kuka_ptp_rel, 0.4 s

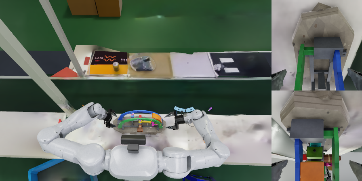R joints 115 24 -139 -77 -139 20 -74, 344 -229 109, -1 87 -50, -100 -2 0, 81. L joints 18 -18 6 -109 148 -21 50, 336 162 123, 1 -50 -87, 100 2 0, 82. Camera -124 -32 1317, 53 4 -85, 3 -100 -2

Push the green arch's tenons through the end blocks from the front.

R: PTP_REL {A1 2.61, A2 -0.47, A3 -3.48, A4 0.43, A5 1.12, A6 0.62, A7 0.58}
R: GRIP(81.4)
L: PTP_REL {A1 -0.13, A2 -0.19, A3 -0.06, A4 0.36, A5 -0.01, A6 0.02, A7 0.26}
L: GRIP(82.4)
